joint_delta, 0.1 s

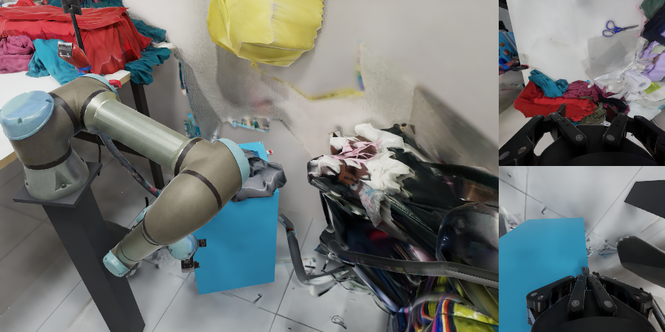R joints -25 7 120 -191 -61 -137, 173 -526 -448, 60 17 -78, -27 96 0, 0. L joints 72 -126 111 -103 -83 -14, 374 323 426, 48 -2 -88, 3 100 -1, 87. Camera -635 -864 652, 75 11 -65, 13 -99 -1

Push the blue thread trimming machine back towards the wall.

R505501508493504504499
